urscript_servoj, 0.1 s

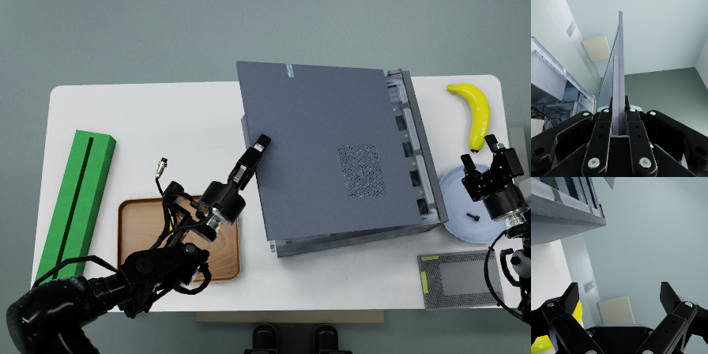R joints 37 -41 21 48 -1 26 29, 550 -370 198, 95 30 -10, 17 -24 95, 88. L joints -91 39 24 -104 -18 28 -32, 509 81 347, 84 -52 -12, 3 -18 98, 13. Camera 211 45 1252, 25 3 -97, 0 -100 -3
servoj([0.6500, -0.7227, 0.3649, 0.8324, -0.0127, 0.4484, 0.5056]) # right
rq_move(0) # right
servoj([-1.5934, 0.6754, 0.4185, -1.8178, -0.3145, 0.4871, -0.5568]) # left
rq_move(218) # left

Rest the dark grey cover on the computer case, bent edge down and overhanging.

servoj([-1.4616, 0.6519, 0.3905, -1.7641, -0.2539, 0.4727, -0.6181]) # left
rq_move(255) # left
